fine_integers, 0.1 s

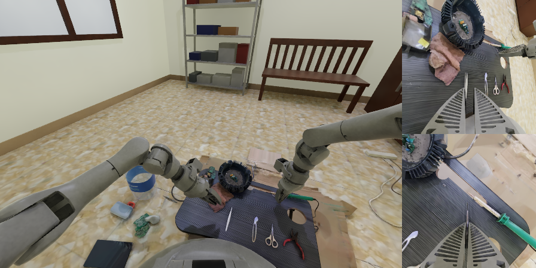R 515 -358 39, 9 3 -100, 33 -94 0, 3. L 456 -48 113, 6 -62 -78, -32 -76 57, 18. Base. Camera 36 26 728, 84 -1 -54, -1 -100 1
51523,-35778,3945,-30756,-5183,-1467,256,45598,-4794,11315,24528,-3726,2141,1762,0,0,0

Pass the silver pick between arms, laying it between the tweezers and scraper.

51350,-35938,3888,-30786,-5182,-1410,0,45574,-4821,11312,24536,-3717,2153,1805,0,0,0
